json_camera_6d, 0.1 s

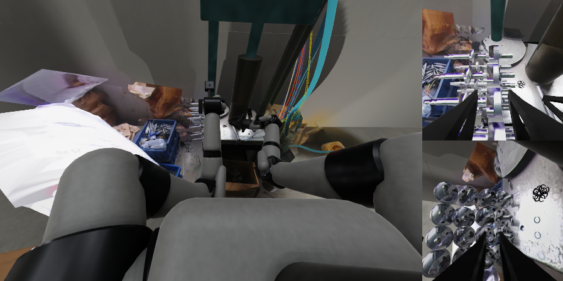R 124 -119 747, -77 -22 60, 39 58 71, 17. L -11 -184 640, -4 -28 96, 100 0 4, 40. Base. Camera 569, 3 -69 -72
{"right": {"position": [0.124, -0.119, 0.747], "rotation": [0.507, -0.781, 0.364, 0.389, 0.585, 0.712], "gripper": 0.017}, "left": {"position": [-0.011, -0.184, 0.640], "rotation": [0.012, -0.961, -0.276, 0.999, 0.001, 0.040], "gripper": 0.040}, "base": [0.000, 0.000, 0.000]}

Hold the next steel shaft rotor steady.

{"right": {"position": [0.116, -0.122, 0.737], "rotation": [0.550, -0.721, 0.421, 0.259, 0.627, 0.735], "gripper": 0.013}, "left": {"position": [-0.012, -0.183, 0.640], "rotation": [0.012, -0.961, -0.276, 0.999, 0.001, 0.039], "gripper": 0.042}, "base": [0.000, 0.000, 0.000]}
